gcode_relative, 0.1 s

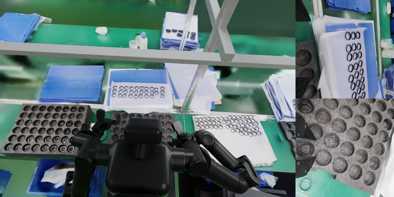R 193 -189 110, 28 27 -92, 48 -87 -10, 34. L 373 237 121, 79 -12 -60, -15 -99 0, 108. Camera -185 -20 1212, 55 0 -84, 5 -100 2

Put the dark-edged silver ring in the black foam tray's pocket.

M2
